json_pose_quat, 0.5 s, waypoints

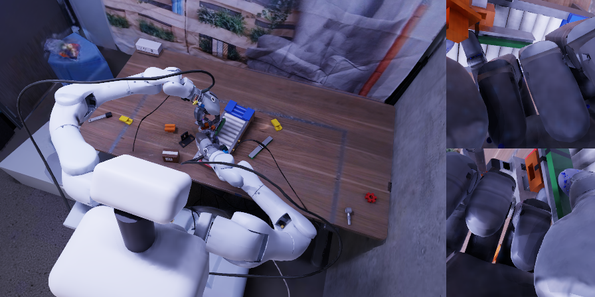R 507 55 94, 92 -10 -39, -13 -99 -4, 12, tips -45 -154 235, -44 -174 237, -19 -135 144, 4 -133 146, 21 -137 140. L 515 88 158, -3 33 -94, 73 -64 -25, 15, tips -77 154 214, -78 179 215, -35 142 113, -14 142 110, 7 145 107. Camera -170 -242 1221, 48 18 -86, 34 -94 0
{"right": {"position": [0.507, 0.055, 0.094], "rotation": [0.019, 0.831, -0.064, 0.553], "gripper": 0.012, "thumb": [-0.045, -0.154, 0.235], "index": [-0.044, -0.174, 0.237], "middle": [-0.019, -0.135, 0.144], "ring": [0.004, -0.133, 0.146], "little": [0.021, -0.137, 0.140]}, "left": {"position": [0.515, 0.088, 0.158], "rotation": [0.160, -0.904, -0.392, -0.053], "gripper": 0.015, "thumb": [-0.077, 0.154, 0.214], "index": [-0.078, 0.179, 0.215], "middle": [-0.035, 0.142, 0.113], "ring": [-0.014, 0.142, 0.110], "little": [0.007, 0.145, 0.107]}}

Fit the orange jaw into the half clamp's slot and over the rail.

{"right": {"position": [0.507, 0.060, 0.093], "rotation": [0.009, 0.821, -0.075, 0.566], "gripper": 0.000}, "left": {"rotation": [0.159, -0.904, -0.392, -0.053], "gripper": 0.000, "middle": [-0.035, 0.142, 0.114]}}
